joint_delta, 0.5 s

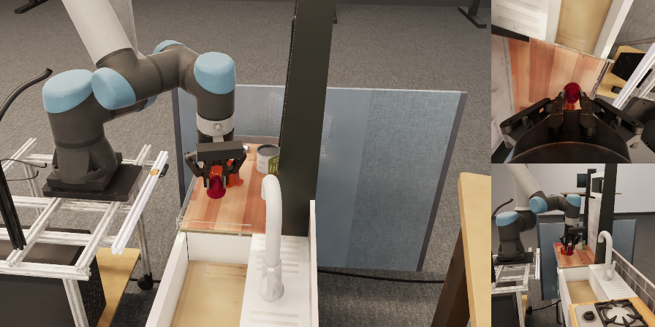R joints -219 -91 141 -131 -84 35, 335 -69 74, -6 17 -98, -96 -27 1, 27. Camera 490 -933 668, -9 84 -53, 99 10 0

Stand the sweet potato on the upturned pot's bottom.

R504470488540501504473
